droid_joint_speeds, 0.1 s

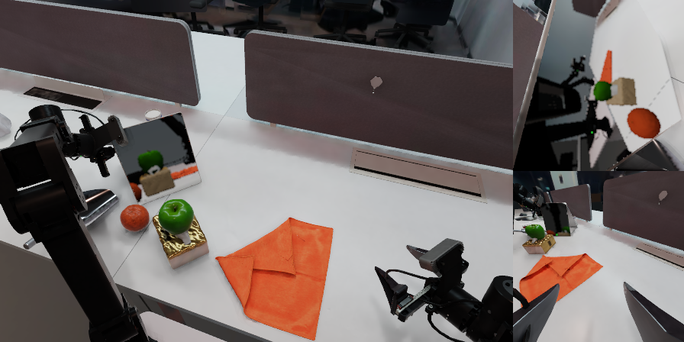R joints 5 52 17 16 -42 -13, 271 -158 155, 64 72 -27, 75 -67 -1, 87. L joints 51 111 89 -33 43 92, 409 574 137, 76 -15 -63, -58 -59 -56, 16. Camera -72 19 697, 66 21 -73, 30 -95 0

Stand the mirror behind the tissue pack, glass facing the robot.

[0.00, 0.00, 0.00, 0.00, 0.00, 0.00, 0.00, -0.01, -0.02, -0.03, -0.01, -0.04, 0.00, 1.00]
